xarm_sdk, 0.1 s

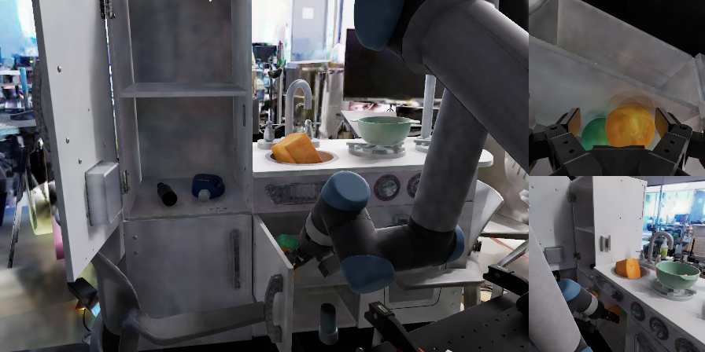R 704 23 48, 62 -12 -77, -6 98 -19, 77. Camera -50 518 494, 85 -45 -26, -47 -88 0
arm.set_servo_cartesian([703.9, 23.3, 48.3, -166.0, 37.2, -168.1])
arm.set_gripper_position(770)

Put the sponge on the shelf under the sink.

arm.set_servo_cartesian([650.0, 18.0, 106.0, -163.9, 34.2, -178.3])
arm.set_gripper_position(821)
